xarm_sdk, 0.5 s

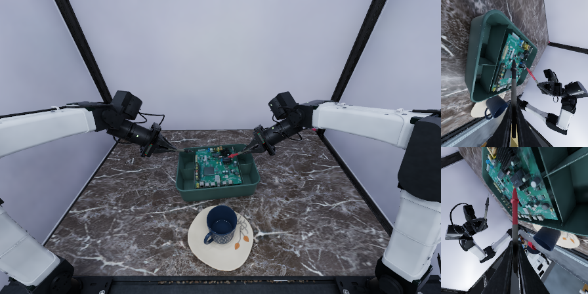R 355 -79 183, 0 79 -61, -50 -53 -68, 7. L 352 168 198, 18 -74 -64, 41 -54 74, 7. Camera -86 2 578, 76 1 -65, 0 -100 -1
right.set_servo_cartesian([354.7, -79.2, 183.4, -131.9, 23.3, -19.5])
right.set_gripper_position(65)
left.set_servo_cartesian([351.8, 167.8, 198.4, 131.2, 12.1, 24.1])
left.set_gripper_position(66)

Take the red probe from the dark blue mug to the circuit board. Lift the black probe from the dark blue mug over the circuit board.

right.set_servo_cartesian([354.3, -79.5, 183.7, -132.1, 23.5, -19.6])
right.set_gripper_position(0)
left.set_servo_cartesian([239.5, 151.6, 199.8, 130.4, 12.0, 14.8])
left.set_gripper_position(0)
